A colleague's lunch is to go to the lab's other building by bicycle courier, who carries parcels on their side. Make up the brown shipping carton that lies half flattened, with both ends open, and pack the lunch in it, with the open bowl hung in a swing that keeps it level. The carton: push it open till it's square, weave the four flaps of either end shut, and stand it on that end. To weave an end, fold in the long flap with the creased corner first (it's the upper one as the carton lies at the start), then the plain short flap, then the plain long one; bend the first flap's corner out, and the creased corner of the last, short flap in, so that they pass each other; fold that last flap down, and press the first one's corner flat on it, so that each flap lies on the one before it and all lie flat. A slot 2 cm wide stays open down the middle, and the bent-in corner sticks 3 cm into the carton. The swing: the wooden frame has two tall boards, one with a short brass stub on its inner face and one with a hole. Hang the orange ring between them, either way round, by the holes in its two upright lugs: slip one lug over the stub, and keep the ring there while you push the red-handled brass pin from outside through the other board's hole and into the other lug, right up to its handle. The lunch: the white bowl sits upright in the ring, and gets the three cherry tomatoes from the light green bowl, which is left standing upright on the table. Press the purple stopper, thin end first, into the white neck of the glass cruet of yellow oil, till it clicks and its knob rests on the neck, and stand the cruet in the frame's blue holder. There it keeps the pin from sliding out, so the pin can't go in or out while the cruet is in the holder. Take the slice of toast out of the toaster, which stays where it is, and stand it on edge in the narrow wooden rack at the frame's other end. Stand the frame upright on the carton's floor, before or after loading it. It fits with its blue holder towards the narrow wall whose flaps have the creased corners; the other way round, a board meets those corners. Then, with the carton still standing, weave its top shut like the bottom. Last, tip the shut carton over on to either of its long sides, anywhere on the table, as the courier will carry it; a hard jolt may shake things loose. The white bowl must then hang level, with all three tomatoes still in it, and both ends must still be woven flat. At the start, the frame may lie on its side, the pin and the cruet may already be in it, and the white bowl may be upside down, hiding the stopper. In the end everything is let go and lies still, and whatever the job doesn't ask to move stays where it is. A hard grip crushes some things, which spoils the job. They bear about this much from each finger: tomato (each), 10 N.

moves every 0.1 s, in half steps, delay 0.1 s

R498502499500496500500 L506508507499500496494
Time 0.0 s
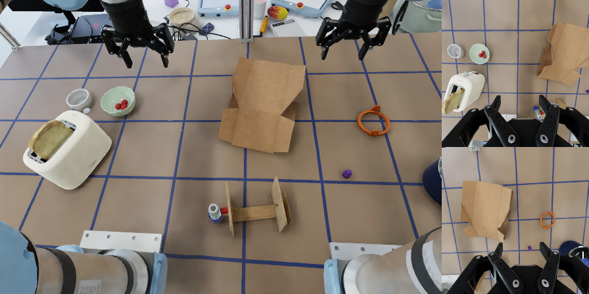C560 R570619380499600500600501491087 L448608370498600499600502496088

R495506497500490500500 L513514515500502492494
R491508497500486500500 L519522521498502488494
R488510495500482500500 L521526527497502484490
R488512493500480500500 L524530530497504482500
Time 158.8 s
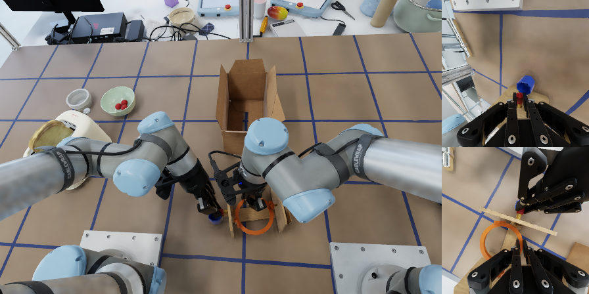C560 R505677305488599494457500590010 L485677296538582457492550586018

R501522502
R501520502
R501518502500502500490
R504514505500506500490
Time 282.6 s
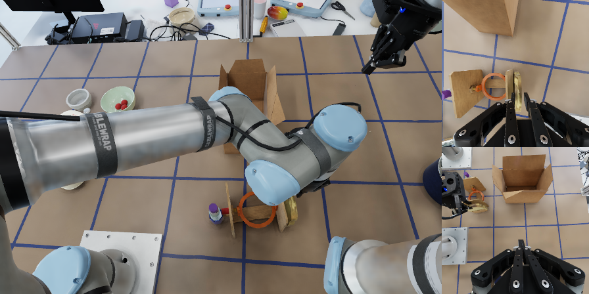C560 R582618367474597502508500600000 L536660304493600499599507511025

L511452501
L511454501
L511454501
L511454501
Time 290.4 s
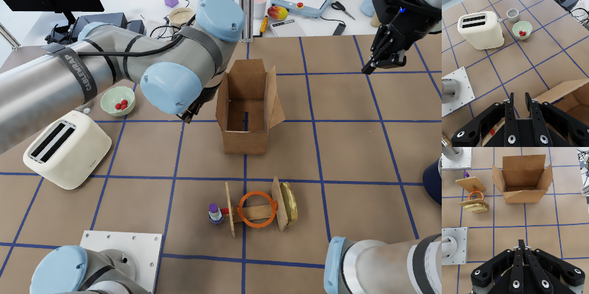C560 R582618367474597502508500600000 L469633351466593512551508586030

L457520525506486505500
L457520525506486505500
L457520525505486503500
L459520525505484503500
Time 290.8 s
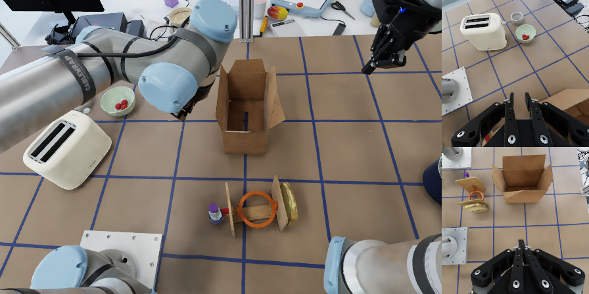C560 R582618367474597502508500600000 L464635354463592512546507589030

L459522525503484503500
L459524525504484505500
L459524525504486505500
L459526525506486505500
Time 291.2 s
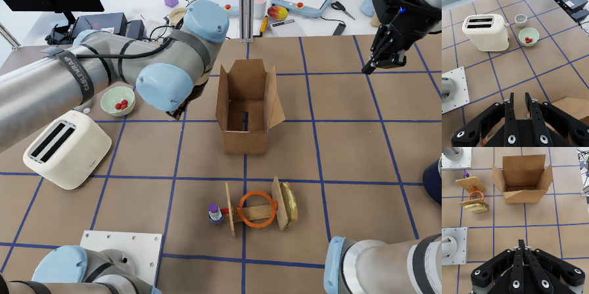C560 R582618367474597502508500600000 L460637357461592511540506591030

L459526525506486505500
L459526525506486505500
L459524525506486505500
L459524525506484505500
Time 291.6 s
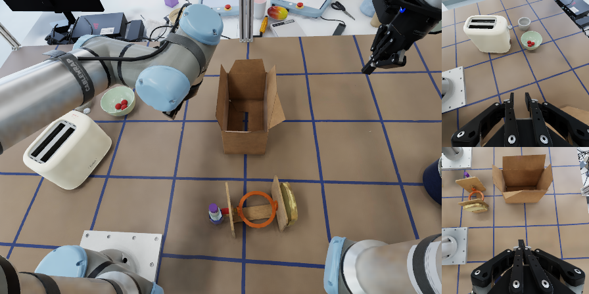C560 R582618367474597502508500600000 L455640360459591511535504594030

L459524525503484503500
L459526525503484503500
L459526525503486503500
L459526523506486505500
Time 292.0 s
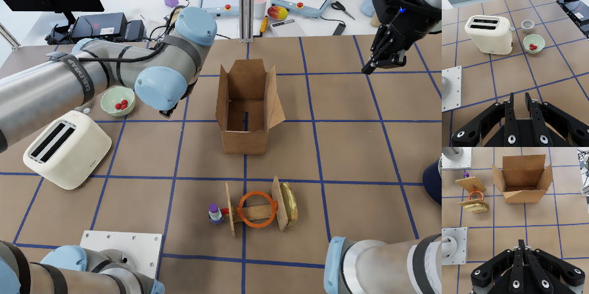C560 R582618367474597502508500600000 L450642363457590510529503596030

L459526523506486505500
L459526523506486505500
L459524523506486505500
L459524525504484505500
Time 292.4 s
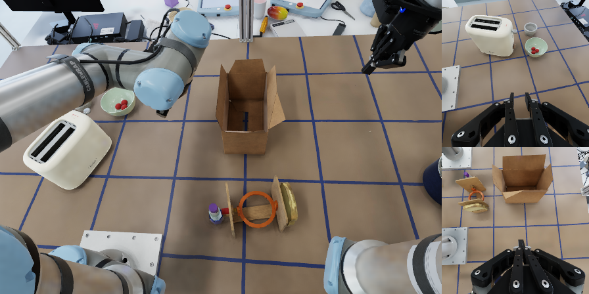C560 R582618367474597502508500600000 L446645366455589510523501597030

L461524524504484505500
L461526524503484503500
L459524525505486503500
L459524525505486503500
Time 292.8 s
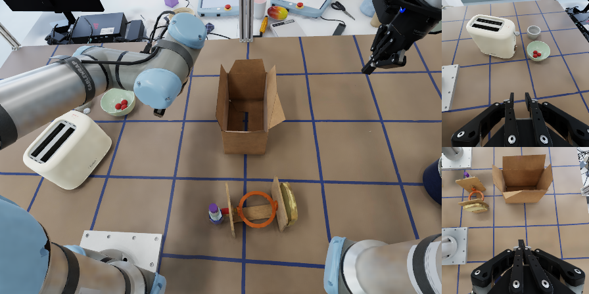C560 R582618367474597502508500600000 L441647369454588508517500599030

L459524523506486505500
L459526523506486505500
L459526523504484505500
L459526523504484505500
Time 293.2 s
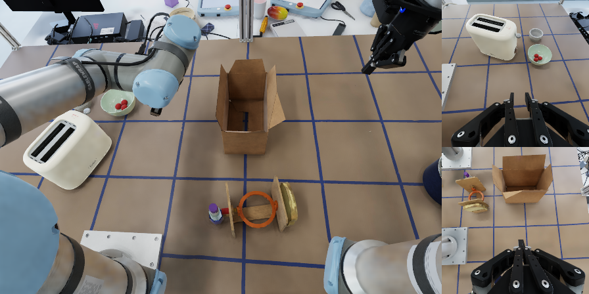C560 R582618367474597502508500600000 L437650372452587508511497599030

L459526523504484505500
L459524525505486503500
L459522525505486503500
L461522524505486503500
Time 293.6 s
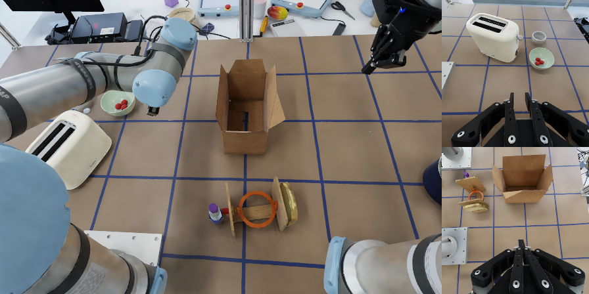C560 R582618367474597502508500600000 L432653375450586506505496600030

L461524524506486505500
L461524524506486505500
L459524525506484505500
L459524525506484505500
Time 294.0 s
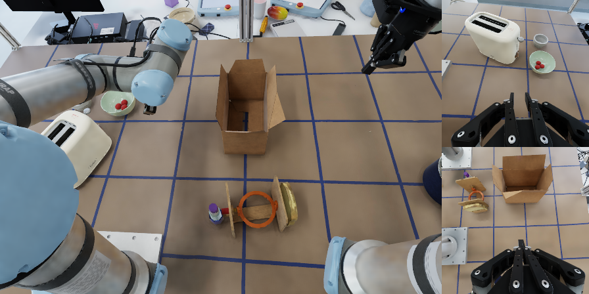C560 R582618367474597502508500600000 L428655377448586505499493600030

L459524525506484505500
L459524525504486505500
L459524525503486503500
L459524525503486503500
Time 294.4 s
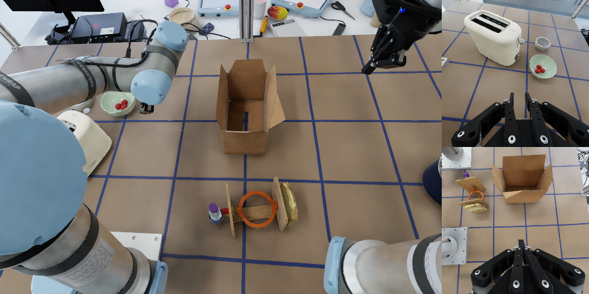C560 R582618367474597502508500600000 L423658380447585503493491599030

L459524525505486503500
L459524525506486505500
L459524525506484505500
L461524524506484505500
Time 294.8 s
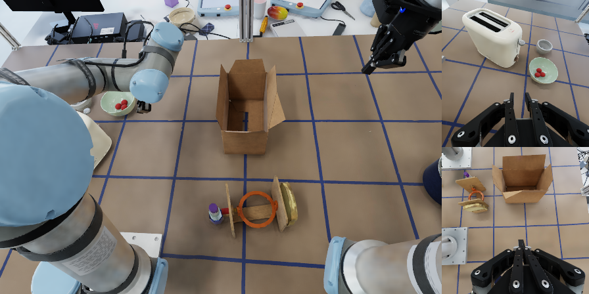C560 R582618367474597502508500600000 L419661383446584502487489599030

L461524524506484505500
L459524525506486505500
L459522525505486503500
L459522523505486503500
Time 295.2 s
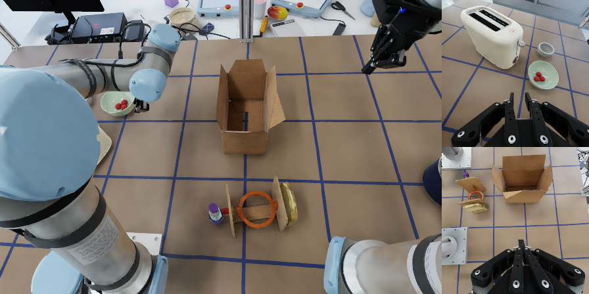C560 R582618367474597502508500600000 L414663386444583500481487597030

L459522523505486503500
L459524523506484505500
L461524522504486505500
L470518517503488503500
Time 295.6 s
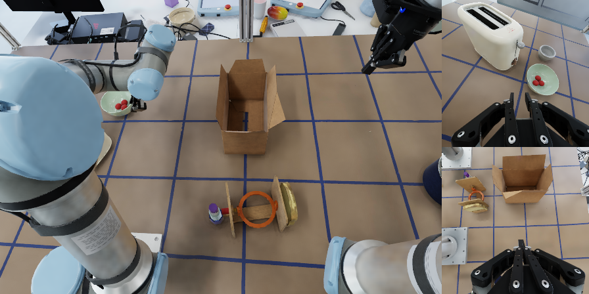C560 R582618367474597502508500600000 L410666389443582499475484596030

L472518517503490503500
L474516516503490503500
L472516517503490503500
L474516516503490503500
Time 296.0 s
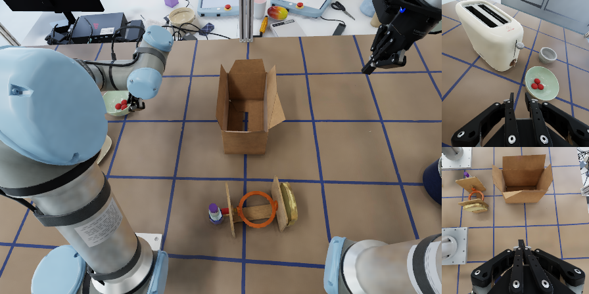C560 R582618367474597502508500600000 L406668391442582497472483594030

L473516514503490503500
L477514513502492501500
L479514513502492501500
L480512510502494501500
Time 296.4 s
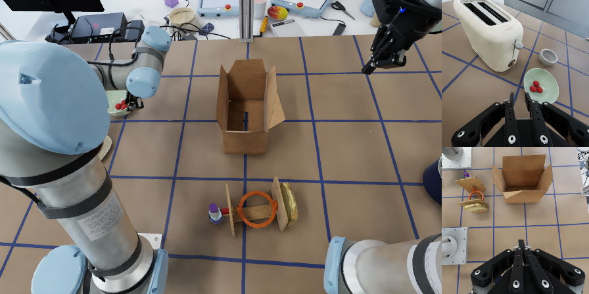C560 R582618367474597502508500600000 L404669393442581496468481593030

L482512510502494501500
L482510510501494502500
L484510509501494502500
L486508508
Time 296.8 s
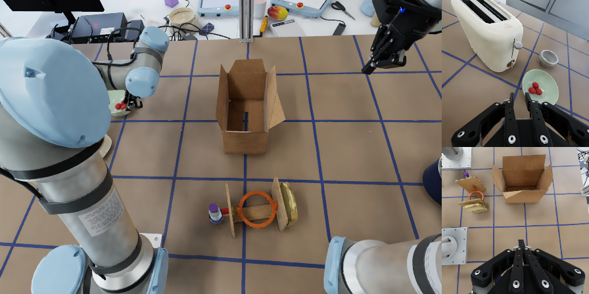C560 R582618367474597502508500600000 L402670394441581496466480592030

L487508506
L487508506501496502500
L489508503
L489506503
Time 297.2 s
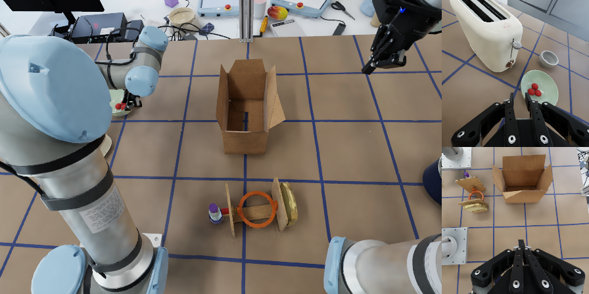C560 R582618367474597502508500600000 L400671395441581495465480591030

L490506503501496502500
L491506505
L491506505
L490506503
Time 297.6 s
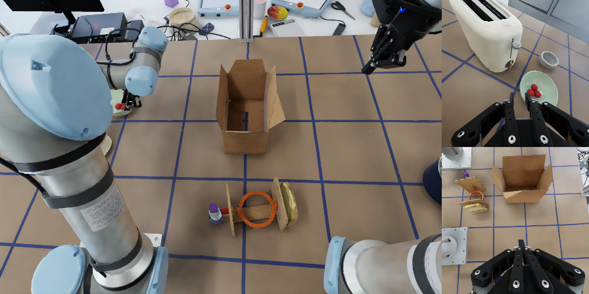C560 R582618367474597502508500600000 L400671396441580494464479591030

L490506503501498502500
L490506503
L490506503502496501500
L491506505
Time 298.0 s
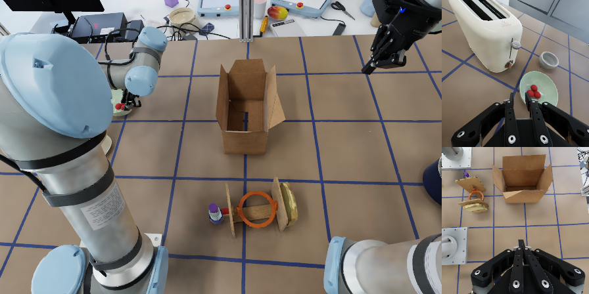C560 R582618367474597502508500600000 L399672396440580494463479591030

L491506505
L492504502
L494504502
L496504501
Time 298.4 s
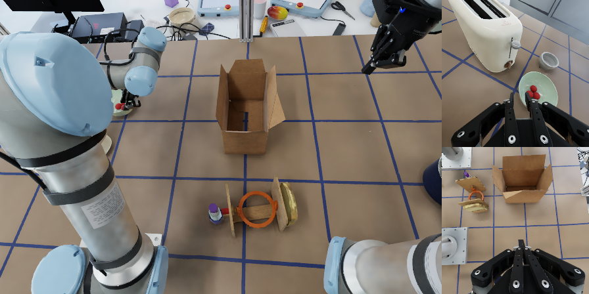C560 R582618367474597502508500600000 L398672396440580494462478590030

L498502501
L498502501
hold
L491512498
L485520498
L479530498
L476536497
L474540497
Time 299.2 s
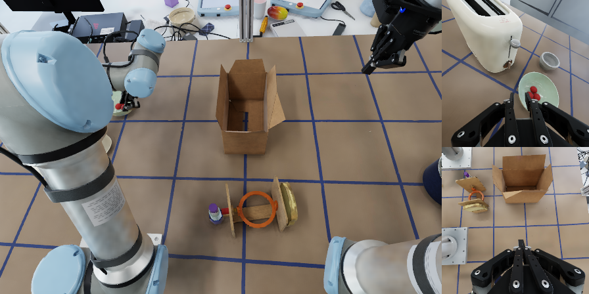C560 R582618367474597502508500600000 L396675397440580494462478590030

L479532498
L480530497
L480528497
L480528496
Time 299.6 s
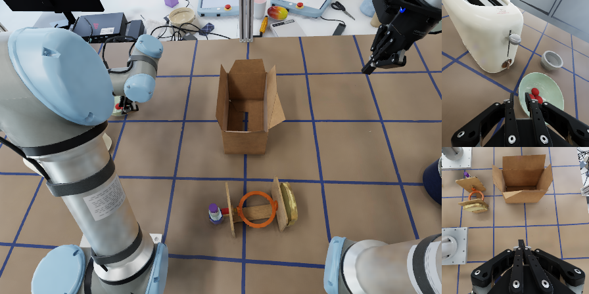C560 R582618367474597502508500600000 L393679397440580494462478590030

L480528496
L482524497
L487520498
L491514497
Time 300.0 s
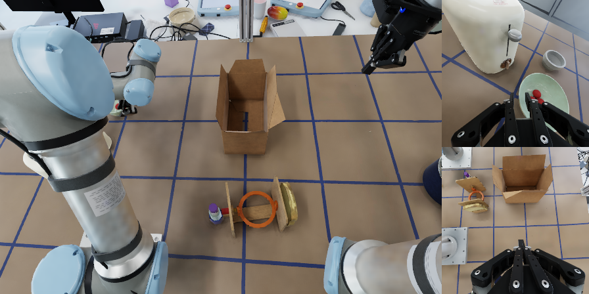C560 R582618367474597502508500600000 L391682396440580494462478590030

L495510497
L497508497
L497506497500500500471
L499504498500500500471
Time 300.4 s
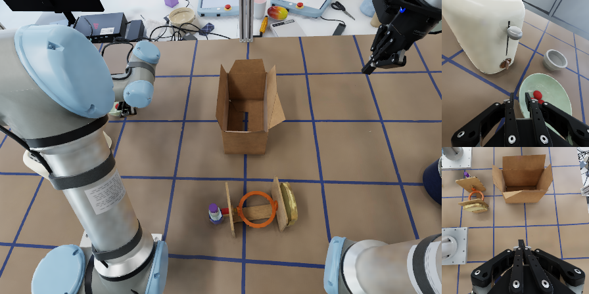C560 R582618367474597502508500600000 L390683396440580494462478590030

L499502498498500501471
hold
L499500498498500501479
L500500500500500500493
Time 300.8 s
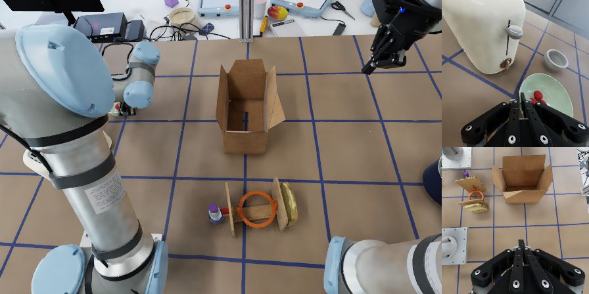C560 R582618367474597502508500600000 L390683396440580494462478590007

L502500499500500500494
L502500499500500500494
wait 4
L500496500
L498492501
L498486501
L498482501
